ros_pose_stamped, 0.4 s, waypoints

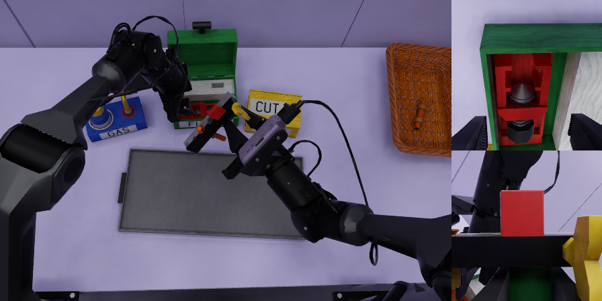R 327 -43 241, 80 59 -6, 50 -62 60, 26. L 447 50 88, 5 -33 -94, 100 6 4, 54. Camera -4 -6 855, 39 -4 -92, -1 -100 4
right_pose: {position: {x: 0.3273, y: -0.0426, z: 0.2413}, orientation: {x: 0.584, y: 0.435, z: 0.685, w: 0.002}}
right_gripper: {position: 0.0260}
left_pose: {position: {x: 0.4471, y: 0.0503, z: 0.0875}, orientation: {x: 0.678, y: 0.714, z: -0.104, w: 0.137}}
left_gripper: {position: 0.0535}

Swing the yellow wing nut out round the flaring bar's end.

right_pose: {position: {x: 0.3274, y: -0.0428, z: 0.2407}, orientation: {x: 0.583, y: 0.433, z: 0.688, w: 0.003}}
right_gripper: {position: 0.0006}
left_pose: {position: {x: 0.4439, y: 0.0522, z: 0.0858}, orientation: {x: 0.678, y: 0.716, z: -0.113, w: 0.121}}
left_gripper: {position: 0.0543}
